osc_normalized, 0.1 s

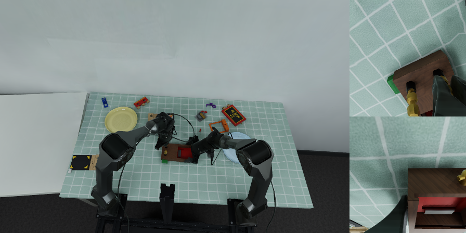R 262 -41 19, 1 50 -87, -100 3 0, 86. L 288 78 71, -1 1 -100, 86 -51 -1, 13. Camera -141 30 1025, 53 1 -85, 6 -100 3

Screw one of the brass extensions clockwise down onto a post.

[0.000, 0.000, 0.000, 0.000, 0.000, 0.000, -0.60, 0.003, 0.000, -0.003, 0.002, -0.002, -0.298, 0.78]
